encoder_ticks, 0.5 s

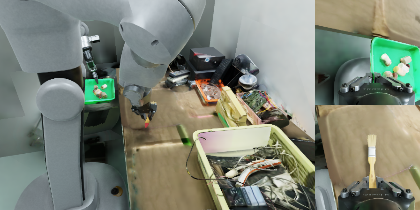R joints 8 46 -103 116 69 -18 19, 291 -47 48, 21 47 -86, 92 -40 0, 17. L joints 57 7 66 -101 -96 -6 30, 99 363 35, 21 -56 -80, -4 -82 57, 5. Camera 152 -798 600, 20 82 -54, 97 -23 0
2144,2568,879,3371,2838,1839,2268,17,2699,2126,2797,895,953,1976,2391,5

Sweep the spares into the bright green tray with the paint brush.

2144,2568,879,3371,2838,1839,2268,0,2622,2108,2688,898,924,2151,2357,0
